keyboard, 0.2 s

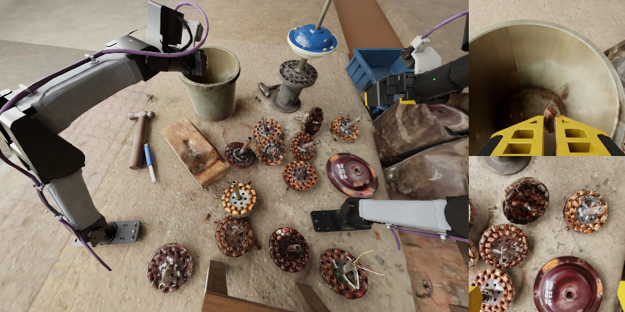R 423 302 332, -2 89 46, 100 -1 7, 93. L -101 335 528, 37 52 77, 92 -11 -37, 4. Camera 617, 2 89 46, 100 -3 0

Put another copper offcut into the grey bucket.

L> a1 f16 w8 k1 e1 j3 x4
